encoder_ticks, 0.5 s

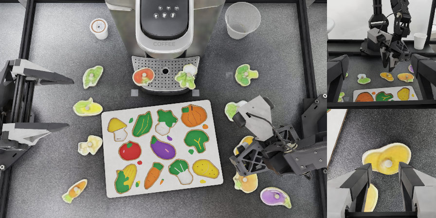R joints 22 -9 49 -21 50 94, -39 -205 54, 23 13 -96, 52 -85 2, 30. L joints -2 -57 70 -7 -17 3, -4 174 316, 0 -100 9, -100 0 4, 71. Camera -138 -1 792, 25 1 -97, 0 -100 -1
2303,1947,2607,1811,2613,3119,30,2029,1394,2839,1972,1852,2083,71

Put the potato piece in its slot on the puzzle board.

2321,1981,2636,1790,2562,3166,29,2029,1394,2839,1972,1852,2083,71
